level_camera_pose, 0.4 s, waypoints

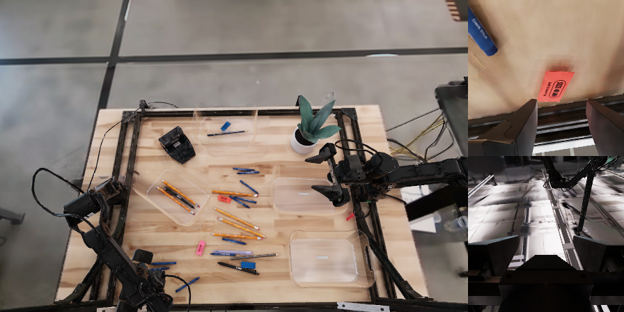R 210 760 295, -95 -29 -8, 10 -6 -99, 80. L -357 995 12, -54 84 -1, -14 -10 -98, 33. Camera 1033, -2 91 42, 100 2 0
R552690324405471492510494401080 L411749253446584499486490402033

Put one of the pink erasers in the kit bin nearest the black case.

R552690324404471492510494401080 L410752254445584502483491402034
